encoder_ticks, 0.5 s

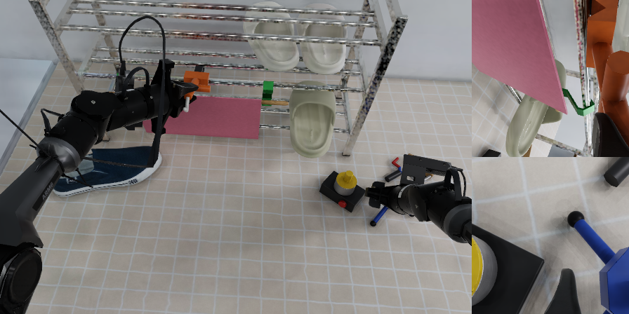R joints 1 106 -61 -15 21 24, 430 -305 50, 49 -7 -87, -16 -99 -1, 68. L joints -6 104 -87 -66 32 -19, 520 146 257, 72 -56 -41, 37 -19 91, 15. Camera 10 11 764, 58 5 -81, 8 -100 0
2056,3250,1350,1880,2290,2320,68,1975,3228,1055,1301,2415,1837,15

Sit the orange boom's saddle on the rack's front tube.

2056,3250,1350,1880,2290,2320,68,1978,3291,890,1487,2517,1547,0
